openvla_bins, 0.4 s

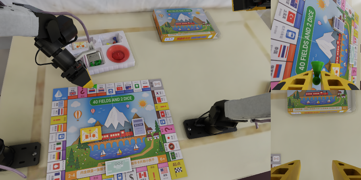R 315 -244 444, -14 -1 99, 98 -10 14, 38. L -155 -21 520, 58 67 47, 32 35 -88, 8. Camera 558, 10 -45 -89

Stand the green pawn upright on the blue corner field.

128 128 128 128 128 128 104 105 123 127 85 59 69 8
